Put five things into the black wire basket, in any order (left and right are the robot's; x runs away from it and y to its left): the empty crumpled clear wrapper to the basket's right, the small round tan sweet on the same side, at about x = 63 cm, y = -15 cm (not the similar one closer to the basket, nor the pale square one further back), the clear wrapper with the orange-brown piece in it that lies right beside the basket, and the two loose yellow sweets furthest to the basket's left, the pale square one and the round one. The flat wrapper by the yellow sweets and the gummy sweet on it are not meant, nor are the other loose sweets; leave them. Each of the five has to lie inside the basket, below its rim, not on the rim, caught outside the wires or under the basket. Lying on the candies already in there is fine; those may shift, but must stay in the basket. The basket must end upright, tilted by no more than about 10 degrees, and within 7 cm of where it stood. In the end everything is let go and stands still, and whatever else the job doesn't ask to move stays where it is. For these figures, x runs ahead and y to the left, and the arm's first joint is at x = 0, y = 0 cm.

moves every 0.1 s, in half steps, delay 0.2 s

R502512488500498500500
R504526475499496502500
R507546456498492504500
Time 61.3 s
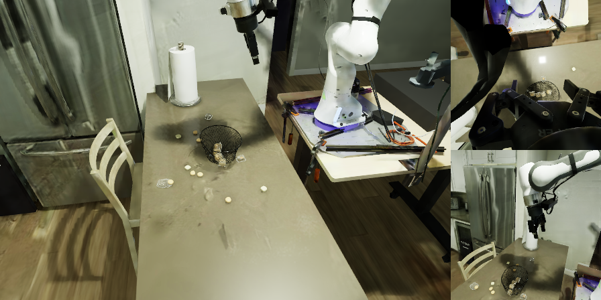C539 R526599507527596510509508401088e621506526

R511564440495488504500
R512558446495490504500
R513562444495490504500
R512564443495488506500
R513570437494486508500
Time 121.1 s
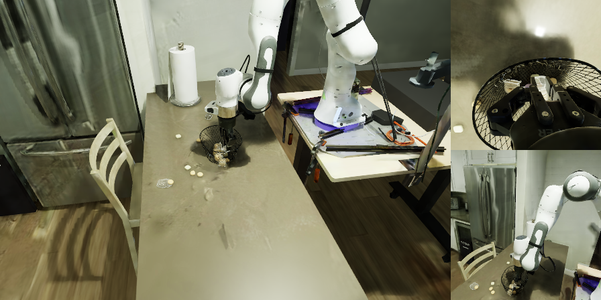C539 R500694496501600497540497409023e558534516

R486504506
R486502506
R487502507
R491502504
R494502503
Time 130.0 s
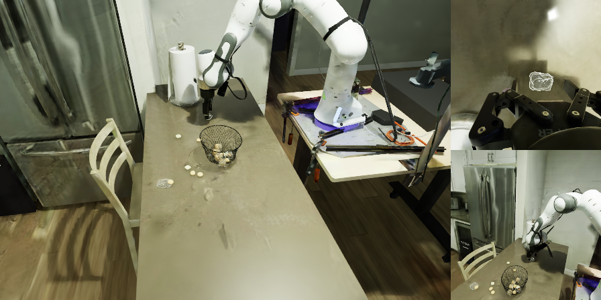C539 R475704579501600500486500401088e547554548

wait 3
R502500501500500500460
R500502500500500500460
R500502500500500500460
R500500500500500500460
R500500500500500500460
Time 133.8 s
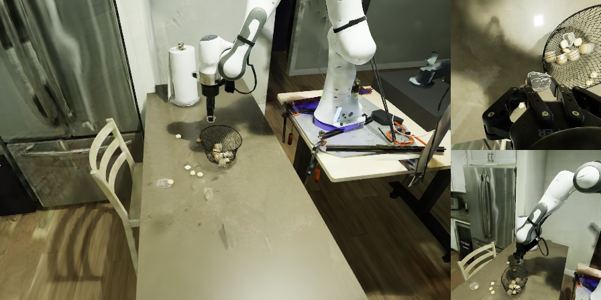C539 R482671519499600498500498400039e567524523

R539502437505500498490
R540512428505498498490
R533510445
R527528449
R521548455
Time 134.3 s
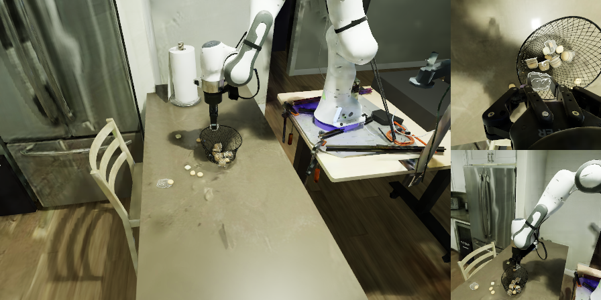C539 R486672505501600498503498400039e567525518

R519564454
R516556465
R511556474
R503550486
R498546490
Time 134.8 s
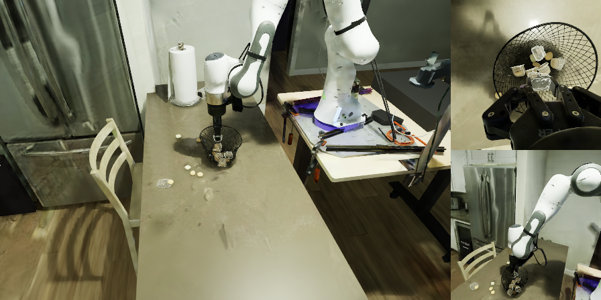C539 R490680495501600498504498400039e564528514

R496542491
R496536491
R497530492
R497524494
R497522496
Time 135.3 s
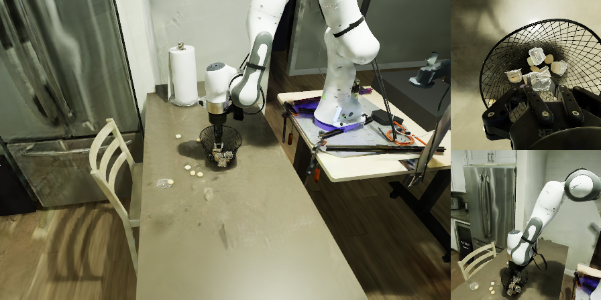C539 R491688493501600498503498400039e560533511

R496520498
R498520499
R498520499
R499514497
R499508497
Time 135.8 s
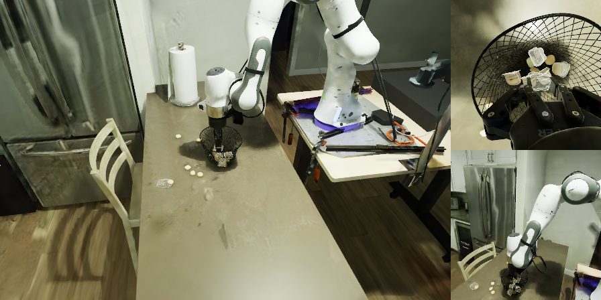C539 R490692493501600498503498400039e557535511

hold
hold
hold
hold
hold
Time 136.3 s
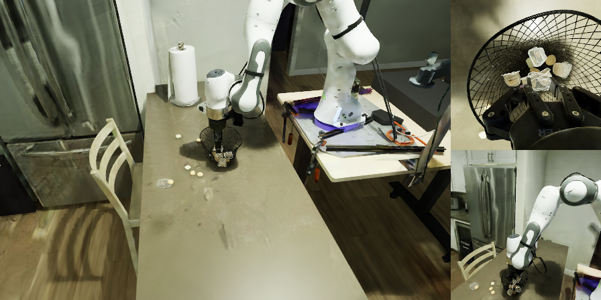C539 R490694492501600499503499400039e557537510

R502500505
R501488507502498501540
R501476507500498500540
R502448505500498500540
R503420504500498500540
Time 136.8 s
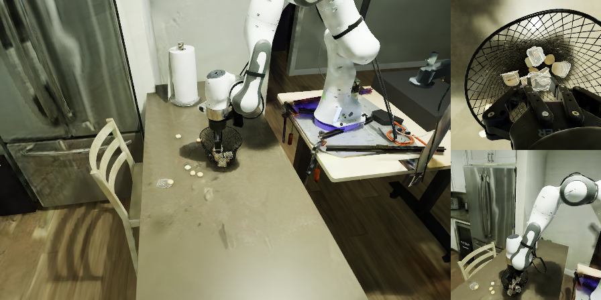C539 R490693492500600500503500400042e557536510

R506382505500498500533
R517356507502498496524
R525346508500498496515
R529348508500500496506
R533374510
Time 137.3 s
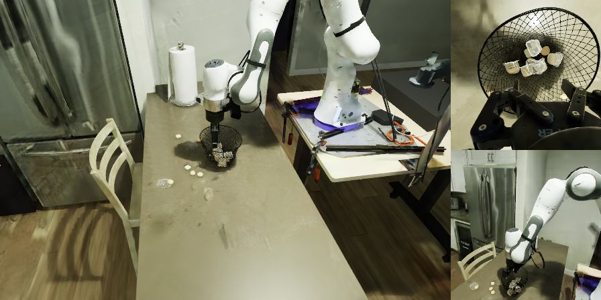C539 R486681491498600499503499400085e563530511

R535398511
R535436511501500494500
R531462509501500494500
R529480508501498494500
R526488507501498494500
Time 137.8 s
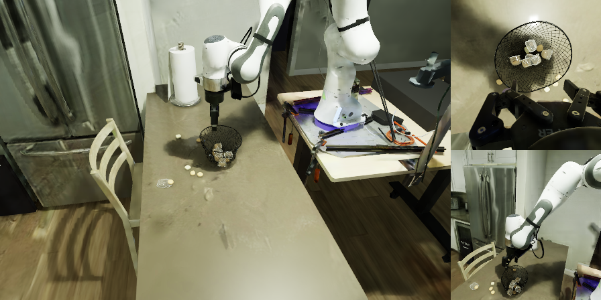C539 R487662492497600499503499400088e574520515

R524488506
R522488505
R521486504
R521486504
R521486504
R521486504
R521486504
R518486505
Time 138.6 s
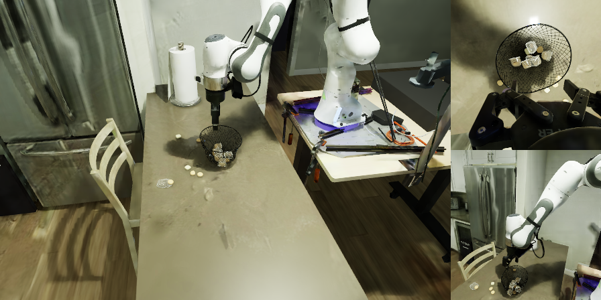C539 R488662492498600499503499400088e575519515

R512488504
R508492502
R506496501
R504498502
hold
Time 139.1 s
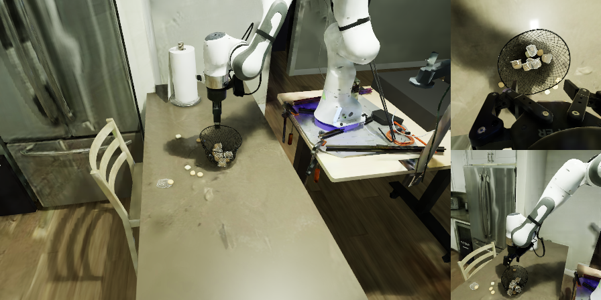C539 R490660492500600500503500400088e577518515

hold
hold
hold
hold
hold
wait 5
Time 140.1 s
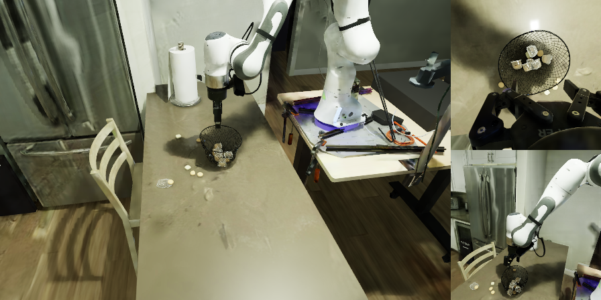C539 R490660493500600500504500400088e577518515

hold
hold
